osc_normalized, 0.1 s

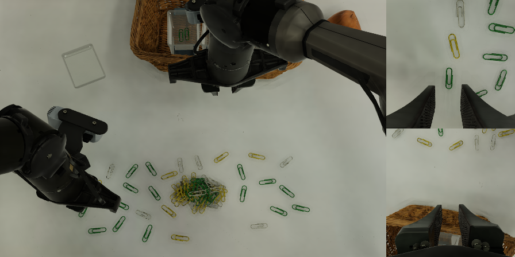R 349 -49 117, 14 0 -99, -10 99 -1, 22. L 195 179 52, 1 0 -100, -40 -92 0, 23. Camera -8 -1 724, 43 0 -91, -2 -100 -1

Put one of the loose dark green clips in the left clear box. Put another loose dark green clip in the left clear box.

[-0.083, -0.030, -0.031, -0.009, 0.037, 0.023, 0.54, 0.000, 0.000, 0.000, 0.000, 0.000, 0.000, 0.53]
